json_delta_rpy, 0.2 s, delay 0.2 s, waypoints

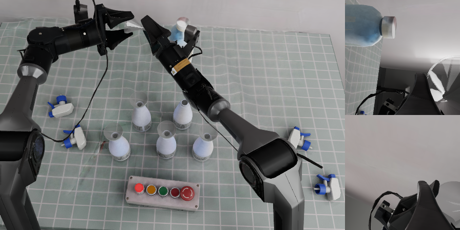R 525 59 287, 71 63 31, 39 2 -92, 47. L 537 111 278, 51 -84 -18, 13 -13 98, 46. Camera -2 3 861, 44 -2 -90, 2 -100 3

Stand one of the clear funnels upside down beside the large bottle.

{"right": {"position": {"x": 1.5, "y": 4.6, "z": -12.5}, "rotation": {"roll": -1.7, "pitch": 0.9, "yaw": 0.4}, "grip": 0.03}, "left": {"position": {"x": -0.5, "y": 0.5, "z": 0.8}, "rotation": {"roll": 0.4, "pitch": -0.1, "yaw": -0.7}, "grip": 0.41}}
